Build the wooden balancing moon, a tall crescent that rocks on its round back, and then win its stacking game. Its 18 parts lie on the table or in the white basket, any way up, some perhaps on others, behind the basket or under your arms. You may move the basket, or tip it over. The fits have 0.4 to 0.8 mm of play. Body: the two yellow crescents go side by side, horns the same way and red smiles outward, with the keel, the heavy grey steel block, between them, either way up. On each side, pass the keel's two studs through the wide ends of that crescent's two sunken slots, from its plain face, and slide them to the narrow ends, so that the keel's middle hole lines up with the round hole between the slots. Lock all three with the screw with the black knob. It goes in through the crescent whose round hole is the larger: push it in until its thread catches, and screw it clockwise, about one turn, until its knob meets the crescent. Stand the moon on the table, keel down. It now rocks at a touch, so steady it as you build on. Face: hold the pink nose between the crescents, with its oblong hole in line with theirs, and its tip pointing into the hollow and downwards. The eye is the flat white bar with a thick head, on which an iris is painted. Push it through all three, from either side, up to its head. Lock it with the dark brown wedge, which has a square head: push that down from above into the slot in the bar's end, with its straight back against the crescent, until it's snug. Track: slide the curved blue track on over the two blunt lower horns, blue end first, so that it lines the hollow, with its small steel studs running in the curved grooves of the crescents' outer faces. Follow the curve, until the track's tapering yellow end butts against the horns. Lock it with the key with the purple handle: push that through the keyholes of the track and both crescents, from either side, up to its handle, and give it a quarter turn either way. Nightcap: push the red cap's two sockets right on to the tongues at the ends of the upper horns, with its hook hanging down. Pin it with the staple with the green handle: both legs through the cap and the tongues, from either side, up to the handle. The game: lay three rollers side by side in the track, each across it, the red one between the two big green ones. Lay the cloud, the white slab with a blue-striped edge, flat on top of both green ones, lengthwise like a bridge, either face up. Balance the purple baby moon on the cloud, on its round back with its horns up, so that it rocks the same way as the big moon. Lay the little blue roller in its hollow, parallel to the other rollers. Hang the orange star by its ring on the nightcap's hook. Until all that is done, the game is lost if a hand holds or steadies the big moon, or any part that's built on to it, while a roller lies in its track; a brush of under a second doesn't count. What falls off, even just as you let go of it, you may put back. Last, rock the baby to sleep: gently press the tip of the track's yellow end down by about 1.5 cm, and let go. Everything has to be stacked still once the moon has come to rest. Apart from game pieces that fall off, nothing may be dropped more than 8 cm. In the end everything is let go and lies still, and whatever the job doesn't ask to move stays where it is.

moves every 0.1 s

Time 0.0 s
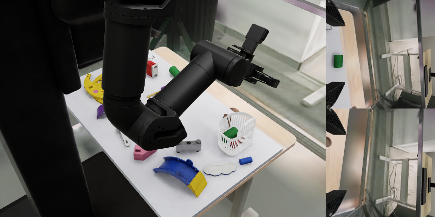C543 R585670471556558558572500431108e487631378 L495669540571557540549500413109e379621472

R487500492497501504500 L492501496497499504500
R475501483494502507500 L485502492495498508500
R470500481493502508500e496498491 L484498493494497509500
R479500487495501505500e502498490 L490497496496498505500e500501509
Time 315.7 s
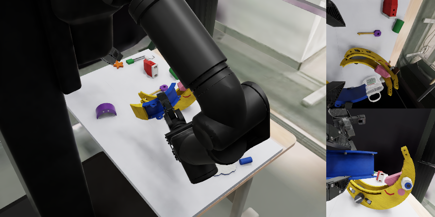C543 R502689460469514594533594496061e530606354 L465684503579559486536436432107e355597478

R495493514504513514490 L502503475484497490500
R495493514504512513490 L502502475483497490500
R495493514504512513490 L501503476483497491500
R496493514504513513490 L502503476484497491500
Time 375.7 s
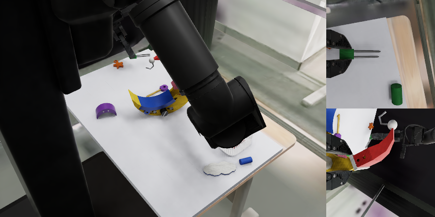C543 R522679492476515596585456528034e530617371 L467712559538592507537492408024e395582550

L518480490494517501490
L518480490494517501490
L520480489494517501490
L520481489494517501490
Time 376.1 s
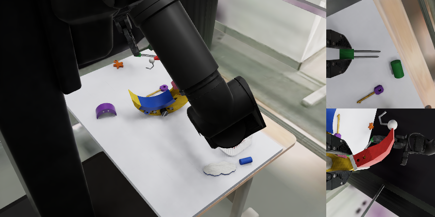C543 R522679492476515596585456528034e530617371 L473704552534593485510480402024e400579552

L519482490494517501490e513500503
L517482490494517501490e514501503
L517482488493516501490
L517483488493516501490
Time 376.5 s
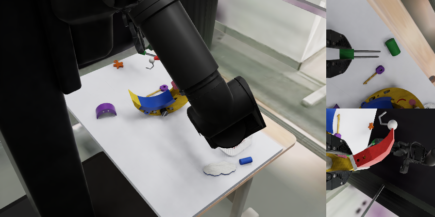C543 R522679492476515596585456528034e530617371 L479697546526591467486469406024e407579554

L518482489494517501490
L516483489494517502490
L517483489494517501490
L517483489494517501490
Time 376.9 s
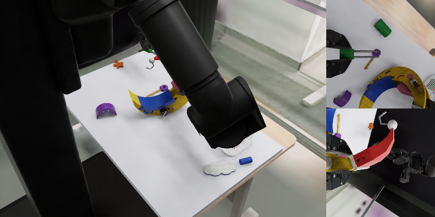C543 R522679492476515596585456528034e530617371 L485690540514586452464459416024e417578555

L516483489494517501490
L517483489494517501490
L516484489494517502490
L516484489494517502490
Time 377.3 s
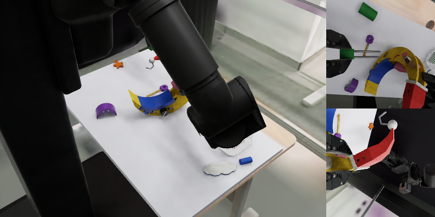C543 R522679492476515596585456528034e530617371 L490684534500581442448450430024e428578555

L516484489494517501490e528505494
L516484489494517501490e528506492
L516484486493516501490
L516485487493517501490
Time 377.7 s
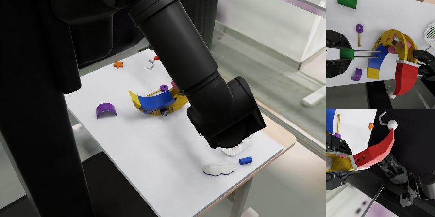C543 R522679492476515596585456528034e530617371 L496676528480573435433441454024e442580551

L515485489494517501490
L516485488494517502490
L516484488493517502490
L510492493497509500490
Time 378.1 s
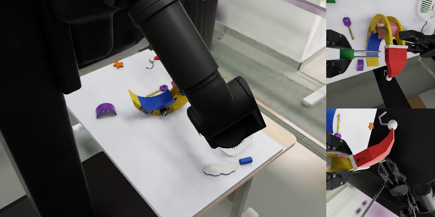C543 R522679492476515596585455528034e530617371 L502670522463566435426436477024e455582545

L504500500
L499500503
hold
hold
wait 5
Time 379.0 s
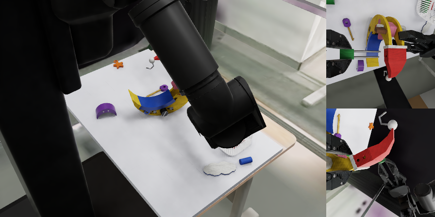C543 R522679492476515596585455528034e530617371 L502670522463567436426437477024e455582545

hold
L502500497
L503500494
L503499492
L504499491499499500490
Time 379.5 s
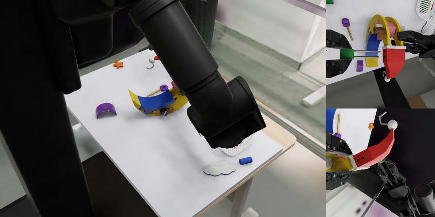C543 R522679492476515596585455528034e530617371 L503670521463567436426437477024e455582544

L503499494
L502499497
L501499497
L501499497
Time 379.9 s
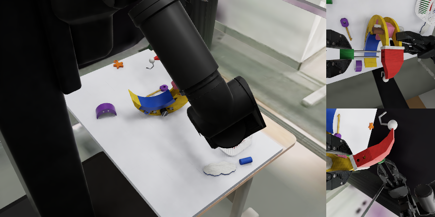C543 R522679492476515596585455528034e530617371 L503670520463567435426437476024e456582544

L501499498
L501500499
L501500498
L501499498
L501499498
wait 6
L501500497
L502500494
L502500494
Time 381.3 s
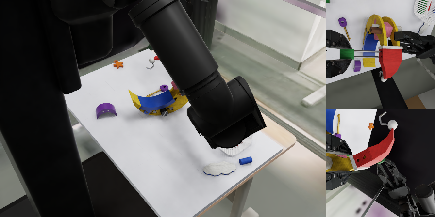C543 R522679492476515596585455528034e530617371 L504670519463566435426436476024e456582544

L503500494
L503500493
L502500494
L501500497
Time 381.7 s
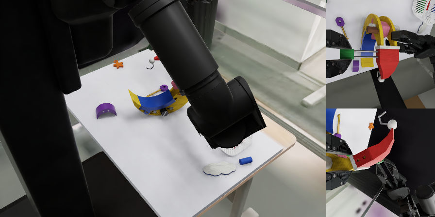C543 R522679492476515596585455528034e530617371 L505670517463566435426436477024e456581544

Le504496499
Le504496499
hold
hold
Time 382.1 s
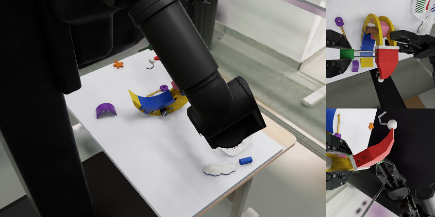C543 R522679492476515596585455528034e530617371 L505670516463566435426437477024e457581544

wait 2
L501499498
L502499495501501501490
L502500494
L502500493
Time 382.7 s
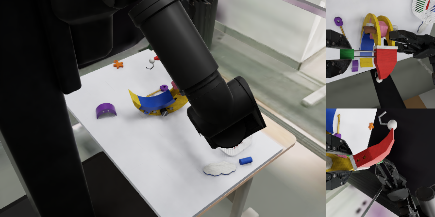C543 R522679492476515596585455528034e530617371 L505670515462567436427436477024e458580543

L501500493501501500490
L501500494
L501500497
hold
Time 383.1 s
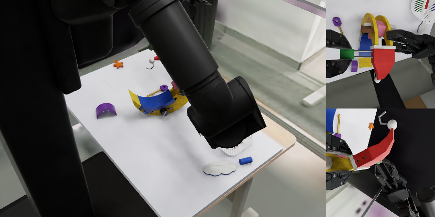C543 R522679492476515596585455528034e530617371 L506670513462567436426436477024e459580543

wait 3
L501500495
L502500489
L502500491
L502500492
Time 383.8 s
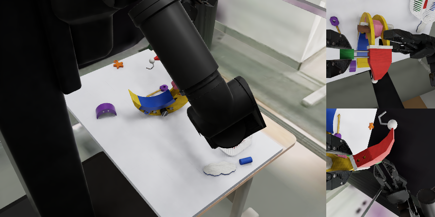C543 R522679492476515596585455528034e530617371 L507670511462567437427436476024e459580543

L502500491
L503500490
L502500491
L502500491
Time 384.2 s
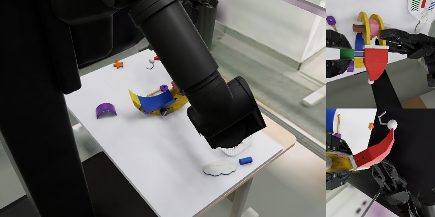C543 R522679492476515596585455528034e530617371 L508670508462567437427436476024e460580542

L502500491
L502500492
L501500495
L501500496
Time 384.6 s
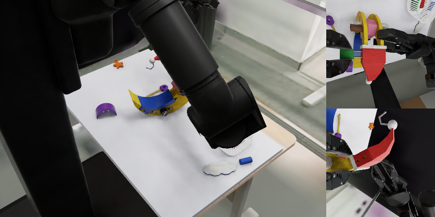C543 R522679492476515596585455528034e530617371 L508670506462568437427436476024e461580542

L500500496
L500500496
L500500496
L500500496
L500500496
L500500497
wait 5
L500500496499499500490
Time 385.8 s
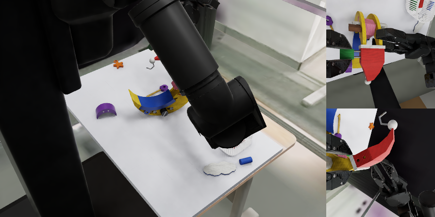C543 R522679492476515596585455528034e530617371 L509670505462567437426437476024e461580542

L501500494
L502500494
L502500493
L502500492
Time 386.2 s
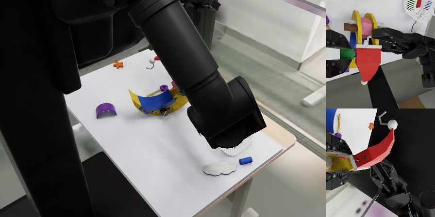C543 R522679492476515596585455528034e530617371 L509670503463567436427436476024e461580541

L502500493
L501500496
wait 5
R499499501
R499499501
R499499501
R499499502
R499499502
R499499502
R499499502
R499499502 L500500499499500500519
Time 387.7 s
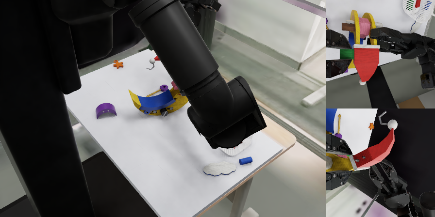C543 R522679491476515596585455528034e530617371 L510670502463567436427436476024e462580541

R499499502 L500500499499500500519
R499499502 L501500500500500500516
R498499502 L501501504501499500507
R498499502 L501501504
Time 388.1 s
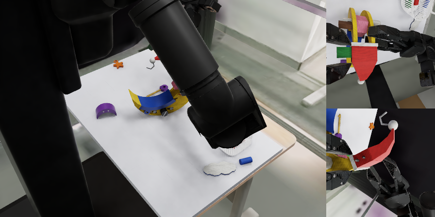C543 R522679492476515596585455528034e530617371 L509670500462566435427436478041e462580541

R498499501 L501501505
R498499501 L502501505
R498499501 L502501504
R498499501 L501500504
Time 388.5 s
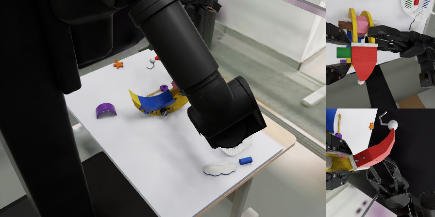C543 R522679492476515596585455528034e530617371 L509670500462566435427436477042e462580541

R498499501 L501500504
R498499501 L501500504
R498499501 L501500505
R498499501 L501500505
R498499501 L501500504
R498499501 L501500504
R498499501 L501500505
R498499501 L501500505
R498499501 L501500505
R498499501 L501500504
R498499501 L501500504
R498499501 L501500504
R498499501 L502496512
R498499501 L503491520
R498499501 L505490524
R498499501 L504492521
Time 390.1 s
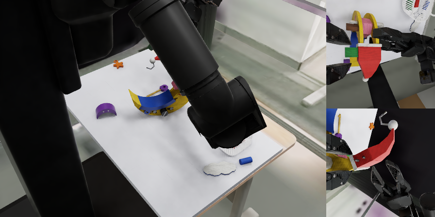C543 R522679492476515596585455528034e530617371 L510667506462566435427436478042e462579541

R498499501 L503494518
R498499501 L502495515
R498499501 L502496513
R498499501 L502497512
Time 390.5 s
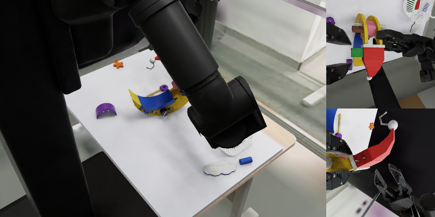C543 R522679492476515596585455528034e530617371 L511665510462566435427436478042e462578542

R498499501 L502497512
R498499501 L502497511
R498499501 L502497510
R498499501 L501498508
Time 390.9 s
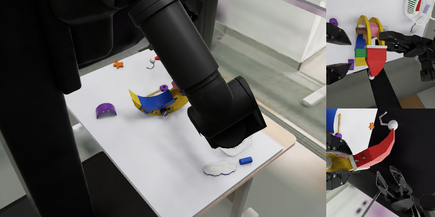C543 R522679492476515596585455528034e530617371 L511663512462566435427436477042e462578542

R498499501 L501499505e503494500
R498499501 L501500504e503494500
R498499501 L501500505
R498499501 L501500504
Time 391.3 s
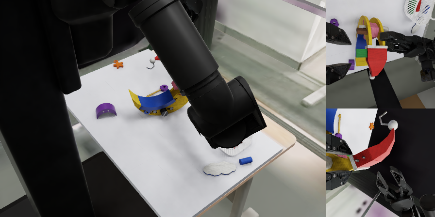C543 R522679492476515596585455528034e530617371 L511663513462566435427436477042e463577542

R498499501 L501500503
R498499501 L500500503
R498499501 L500500502
R498499501 L501500502
R498499501 L500500503
R498499501 L500500503
R498499501 L500500503
R498499501 L500500503
R498499501 L500500503
R498499501 L500500502
R498499501 L500500502
R498499501
R498499501
R503501502499501504490
R507503503498502506490
R506503502499502506490
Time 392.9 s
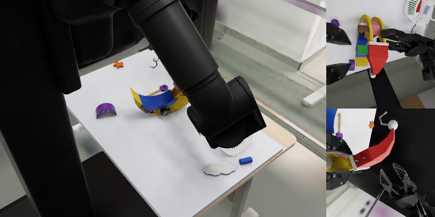C543 R525680492478516596588460527034e530617372 L511663513463566435427436477042e462576542

R502501501500501504490
R501501502500501503490
R502502502499501504490
R503502502499501504490
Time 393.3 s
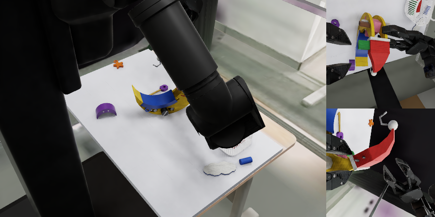C543 R527681492479516596590464525034e529617372 L511663514463566435427436477042e462576542

R503502502499501504490
R503502502499501504490
hold
R498499501
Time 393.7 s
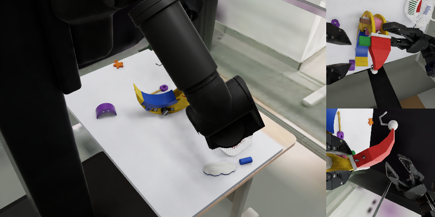C543 R529682492480517597592469524034e529618373 L511663514463566435427436477042e462576542

R497499501
R497499501
R497499501
R497499501
R497499501
R497499501
R497499501
R497499501
R497499501
R497499501
R497499501
R499500500
R500500500
hold
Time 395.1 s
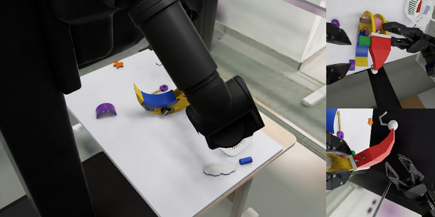C543 R529682492480517597592469524034e529618373 L511663514463566435427436477042e462576542

hold
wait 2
R499500501500500500540
R499500501500500500540
R499499501501500500540
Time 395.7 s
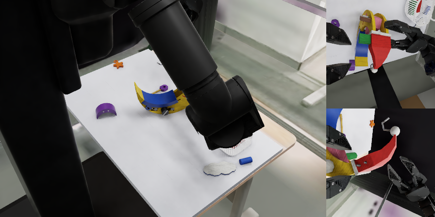C543 R528684492479518596592469526056e529618373 L511663514463566435427436477042e462576542

R503494502502501500535
R503493503502501500522
R503492503502501500513
R504493503502501500505
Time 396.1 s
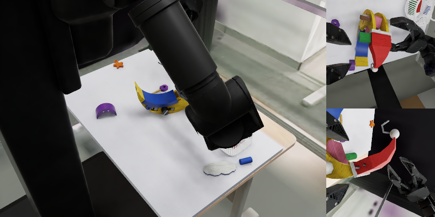C543 R527684492479518596592469526091e529618373 L511663514463566435427436477042e462576542

R504493503
R504493503
R504492504
R504492504
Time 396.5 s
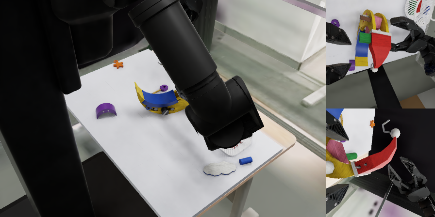C543 R528684492479519596592469526091e529618373 L511663514463566435427436477042e462576542

R504492504
R504492503
R504492503
R504493503
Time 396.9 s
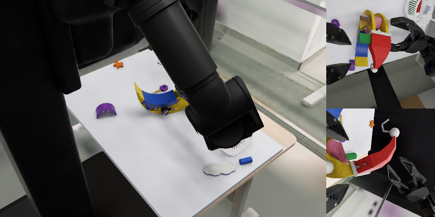C543 R527684492479518596592469526091e529618373 L511663514463566435427436477042e462576542

R504494503
R504495503
R505495502
R504494503
R504494503
R504494503
R504494503
R504494503
R504494503
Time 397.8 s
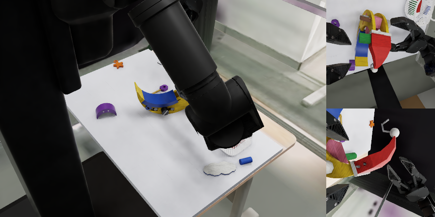C543 R528684492479518596592469526091e529618373 L511663514463566435427436477042e462576542

R506493495
R506493486
R507496478
R505496477
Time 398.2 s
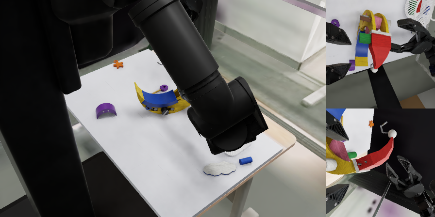C543 R530681486480517596592469525091e530616370 L511663514463566435427436477042e462576542

R504497485
R503497488
R503496488
R504497487
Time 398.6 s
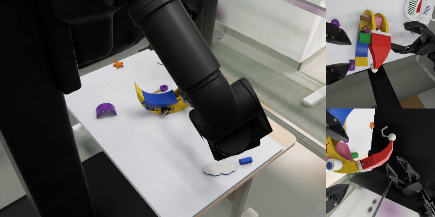C543 R531680481480517596592469525091e530614366 L511663514463566435427436477042e462576542

R504498490
R503498492
R503498492
R503498492
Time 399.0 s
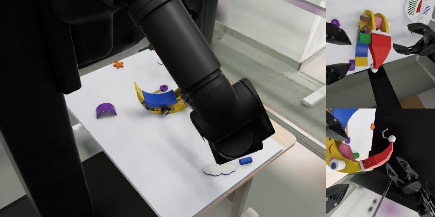C543 R531680478480517596592469525091e531613364 L511663514463566435427436477042e462576542

R503498493
R502498494
R502499496
R502498499
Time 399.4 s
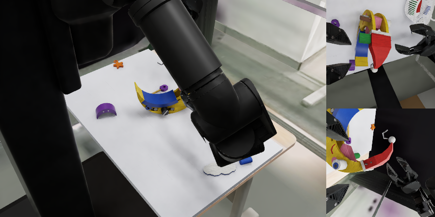C543 R532680476480517596592469525091e531612363 L511663514463566435427436477042e462576542

R501498500
hold
hold
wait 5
R503501489495506503500 L498508500504493501507
